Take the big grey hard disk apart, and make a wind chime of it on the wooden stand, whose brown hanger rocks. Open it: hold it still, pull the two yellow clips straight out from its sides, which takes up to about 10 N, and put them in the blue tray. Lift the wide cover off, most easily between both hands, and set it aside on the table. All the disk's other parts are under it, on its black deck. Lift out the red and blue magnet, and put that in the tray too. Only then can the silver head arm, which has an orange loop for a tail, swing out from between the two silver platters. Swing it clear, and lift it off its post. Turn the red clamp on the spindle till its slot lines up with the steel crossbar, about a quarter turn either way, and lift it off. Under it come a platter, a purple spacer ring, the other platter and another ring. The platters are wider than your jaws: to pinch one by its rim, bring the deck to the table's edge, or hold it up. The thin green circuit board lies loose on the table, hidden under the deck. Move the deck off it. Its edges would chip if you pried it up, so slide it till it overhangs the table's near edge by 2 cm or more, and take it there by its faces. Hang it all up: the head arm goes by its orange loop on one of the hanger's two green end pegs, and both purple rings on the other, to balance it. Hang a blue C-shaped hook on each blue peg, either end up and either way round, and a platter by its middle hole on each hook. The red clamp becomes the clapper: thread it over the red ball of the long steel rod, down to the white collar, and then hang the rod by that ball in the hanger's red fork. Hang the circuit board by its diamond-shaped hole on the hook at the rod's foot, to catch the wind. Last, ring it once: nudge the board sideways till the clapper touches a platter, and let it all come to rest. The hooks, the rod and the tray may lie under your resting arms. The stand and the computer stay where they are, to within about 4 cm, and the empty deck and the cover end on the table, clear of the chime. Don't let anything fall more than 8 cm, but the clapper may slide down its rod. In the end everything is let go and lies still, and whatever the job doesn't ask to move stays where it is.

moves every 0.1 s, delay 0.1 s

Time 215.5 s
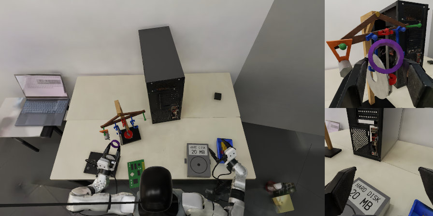C558 R563743346448508585585495553081e568736265 L439720339525474593597504475043e412705277

L547469509517489496490
L544473511516488498490
L540475511516486500490
L527482506512489502490
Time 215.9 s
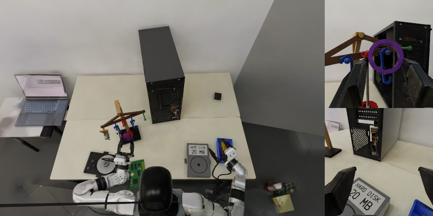C558 R563743346448508585585495553081e568736265 L456711345508455589600498491043e412722288

L525485508512487503490
L527486511514485502490
L523487508512489501490e532535532
L515492508511487503490e531530520
